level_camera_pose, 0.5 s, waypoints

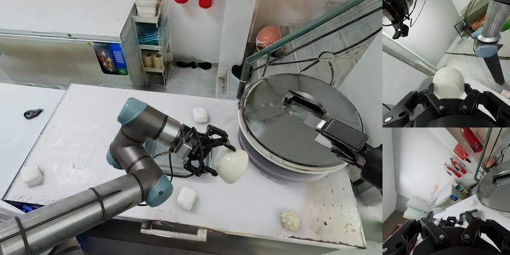R 243 401 272, -55 32 77, 59 80 9, 88. L 100 631 310, 84 50 -22, -53 66 -53, 86. Camera 989, 0 83 56, 100 0 0
R561600318445532577559580509088 L525658328584550478447566447086

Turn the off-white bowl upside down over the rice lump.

R561600318446533578560580508088 L554686329557579479440523423047
